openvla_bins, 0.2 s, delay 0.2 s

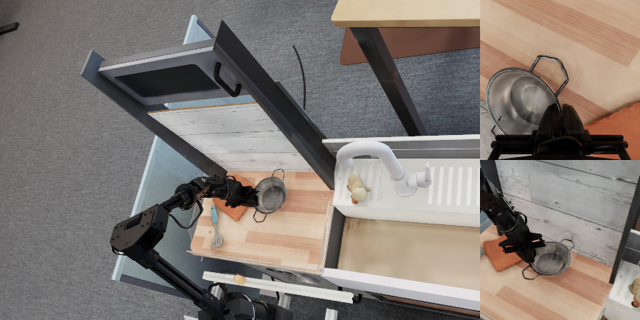R 35 101 1059, 77 25 58, -62 48 62, 5. Camera 913, -52 -41 -75

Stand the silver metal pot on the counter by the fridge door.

143 148 118 147 144 157 0
